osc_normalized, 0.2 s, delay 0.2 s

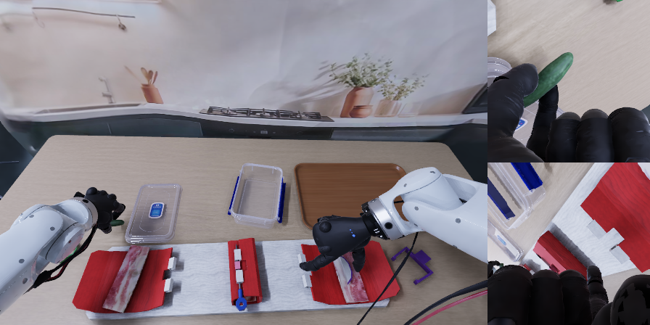R 365 -203 105, 3 -8 -100, 1 -100 8, 91, tips -43 -96 208, -35 -213 200, -10 -146 111, 0 -145 100, 18 -139 91. L 467 357 53, -3 -19 -98, 98 20 -6, 14, tips 23 138 197, 19 159 189, -2 137 116, 12 137 103, 26 136 94. Camera 84 -9 698, 69 0 -72, -1 -100 0

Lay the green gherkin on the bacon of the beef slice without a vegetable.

[0.018, 0.062, 0.017, -0.001, -0.010, -0.004, -1.00, 0.000, 0.000, 0.000, 0.000, 0.000, 0.000, 0.000, 0.000, 0.000, 0.000, 0.000, 0.000, 0.000, 0.000, 0.000, -0.068, -0.042, 0.002, -0.001, -0.008, -0.221, 0.87, 0.000, 0.000, 0.000, 0.000, 0.000, 0.000, 0.000, 0.000, 0.000, 0.000, 0.000, 0.000, 0.000, 0.000, 0.000]
